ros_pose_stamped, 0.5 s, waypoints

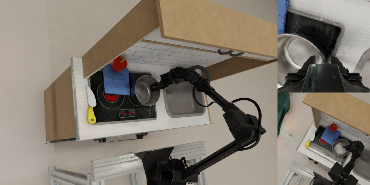R 312 -48 39, -4 16 -99, 27 -95 -17, 30. Camera 146 500 700, 18 -57 -80, -11 -82 56
pose: {position: {x: 0.3122, y: -0.0478, z: 0.0394}, orientation: {x: -0.987, y: -0.138, z: 0.011, w: 0.084}}
gripper: {position: 0.0295}

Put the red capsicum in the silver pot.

pose: {position: {x: 0.3149, y: -0.0493, z: 0.0990}, orientation: {x: -0.987, y: -0.139, z: 0.011, w: 0.084}}
gripper: {position: 0.0299}
